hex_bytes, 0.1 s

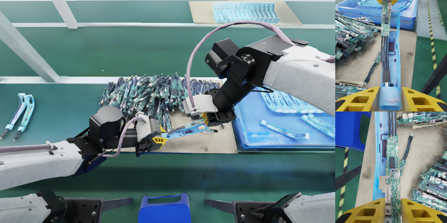R 121 416 206, -25 97 -5, -22 0 98, 14. L -18 462 165, 91 37 19, 22 -3 -98, 20. Camera 559, 0 87 49, 100 1 0

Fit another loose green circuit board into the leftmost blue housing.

81B7F882E80582B802FFF7FB7FF802800800800E9B
